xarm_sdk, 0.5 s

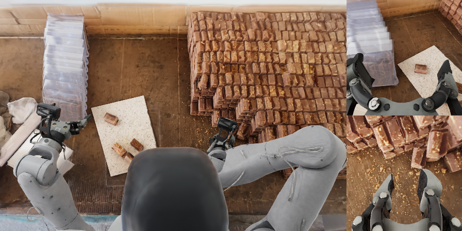R 397 -220 85, 69 -27 -67, -37 -93 0, 43. L 460 341 227, 93 -26 -26, -27 -96 0, 121. Camera 66 -7 1112, 39 -1 -92, -1 -100 1
right.set_servo_cartesian([397.3, -220.2, 85.2, -179.7, -47.7, -22.2])
right.set_gripper_position(305)
left.set_servo_cartesian([460.2, 340.8, 227.2, 179.8, -75.0, -15.4])
left.set_gripper_position(850)

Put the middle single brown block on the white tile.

right.set_servo_cartesian([397.7, -266.2, 82.3, -180.2, -47.8, -27.2])
right.set_gripper_position(309)
